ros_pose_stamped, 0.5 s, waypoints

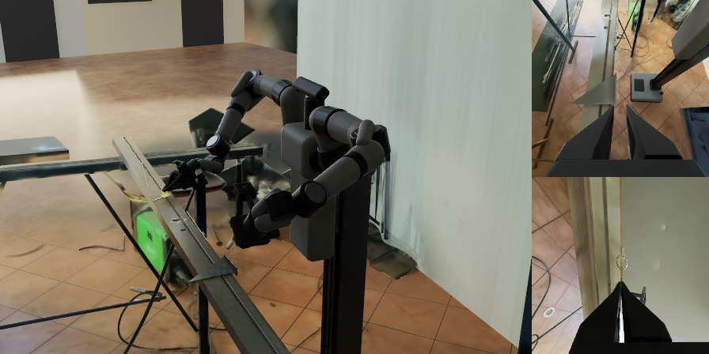R 453 -180 1102, 87 31 -38, 41 -2 91, 1. L 397 410 1178, 3 -70 -71, -100 -5 0, 19. Base. Camera 829 1650 1817, -34 -88 -34, -93 36 0
right_pose: {position: {x: 0.4535, y: -0.1798, z: 1.1023}, orientation: {x: 0.530, y: 0.639, z: 0.480, w: 0.284}}
right_gripper: {position: 0.0011}
left_pose: {position: {x: 0.3969, y: 0.4096, z: 1.1784}, orientation: {x: 0.669, y: -0.639, z: 0.275, w: 0.263}}
left_gripper: {position: 0.0190}
base: {forward: 0.0000, left: 0.0000, turn_left: 0.000}

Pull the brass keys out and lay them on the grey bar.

right_pose: {position: {x: 0.4544, y: -0.1822, z: 1.1021}, orientation: {x: 0.531, y: 0.639, z: 0.477, w: 0.288}}
right_gripper: {position: 0.0000}
left_pose: {position: {x: 0.3969, y: 0.4095, z: 1.1783}, orientation: {x: 0.669, y: -0.639, z: 0.274, w: 0.263}}
left_gripper: {position: 0.0196}
